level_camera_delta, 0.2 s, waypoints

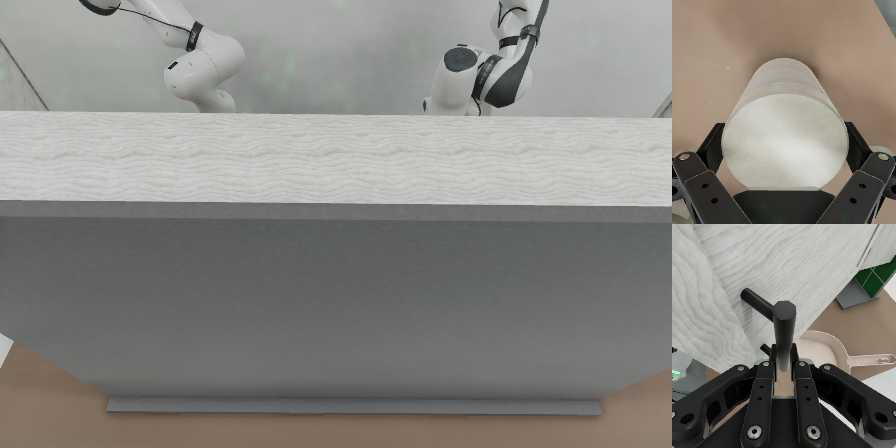R -660 523 685, 71 65 -26, -34 0 -94, 16. L 265 794 778, 0 100 1, 65 -1 76, 88. Camera 879, 1 80 60, 100 -1 0

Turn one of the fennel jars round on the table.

R503498495500500499485 L500500500500500500496
